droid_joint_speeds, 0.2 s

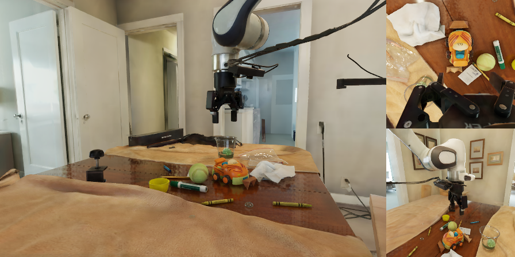R joints -15 5 4 -127 -3 133 4, 530 -112 191, 0 -2 -100, 24 97 -1, 88. Camera 187 530 250, 59 -80 -11, -80 -59 -2

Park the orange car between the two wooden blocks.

[0.00, 0.01, -0.01, 0.02, 0.03, -0.03, -0.01, 0.00]
